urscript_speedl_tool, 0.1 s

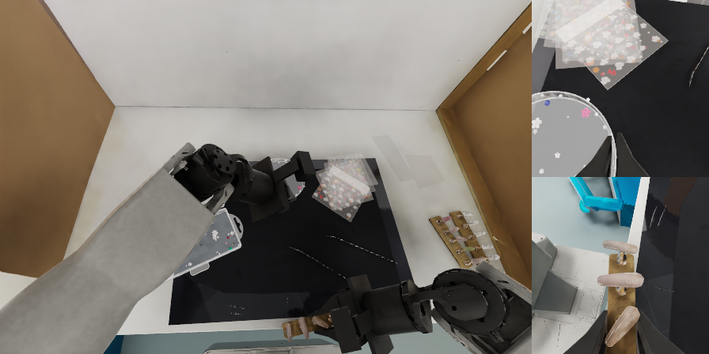R 116 462 -18, -69 71 -15, -22 0 98, 21. L 77 464 199, 68 72 13, 20 -1 -98, 4. Camera 508, 6 88 47, 100 -6 0

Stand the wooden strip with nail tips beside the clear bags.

speedl(in_tool([-0.004, 0.001, -0.003, 0.00, 0.00, 0.00]), a=5) # right
rq_move(255) # right
speedl(in_tool([-0.002, -0.002, -0.003, 0.00, 0.00, 0.00]), a=5) # left
rq_move(255) # left
